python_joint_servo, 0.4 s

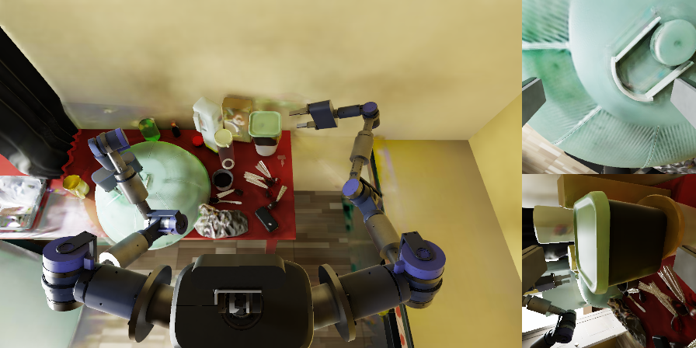R joints 152 -81 -41 -38 28 101 -8, 721 -199 268, 14 89 -42, 1 -43 -90, 90. L joints 40 101 -111 -107 41 144 -14, 423 486 222, 4 3 -100, 66 -75 1, 90. Camera -92 -32 1332, 46 -1 -89, 0 -100 1
right.servo_j([2.652, -1.414, -0.709, -0.663, 0.491, 1.764, -0.131])
right.gripper.move(0.090)
left.servo_j([0.690, 1.756, -1.942, -1.865, 0.721, 2.507, -0.243])
left.gripper.move(0.090)

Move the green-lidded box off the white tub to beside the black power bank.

right.servo_j([2.680, -1.434, -0.706, -0.554, 0.461, 1.709, -0.159])
